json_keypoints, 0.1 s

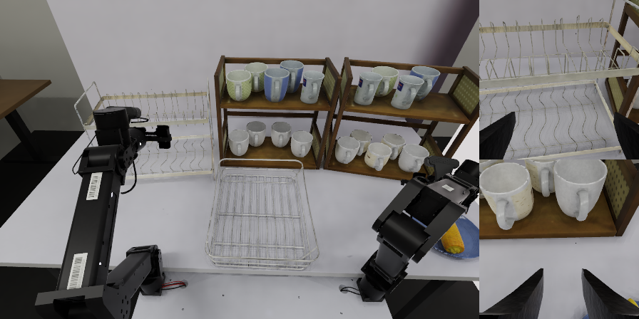R 264 -510 124, 81 -21 -54, -24 -97 1, 33. L 270 319 301, 94 -2 -34, -2 -100 0, 87. Camera -322 50 704, 76 2 -65, 2 -100 0
{"right": {"points": [166.0, -485.0, 189.3, 270.2, -484.0, 124.0, 257.3, -535.7, 124.5]}, "left": {"points": [157.0, 321.4, 341.8, 268.9, 266.0, 301.3, 270.9, 372.6, 301.5]}}

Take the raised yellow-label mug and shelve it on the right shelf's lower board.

{"right": {"points": [166.3, -484.4, 191.3, 270.6, -481.8, 126.2, 258.2, -534.2, 126.6]}, "left": {"points": [157.0, 321.4, 341.9, 268.9, 265.4, 301.4, 271.0, 373.2, 301.5]}}
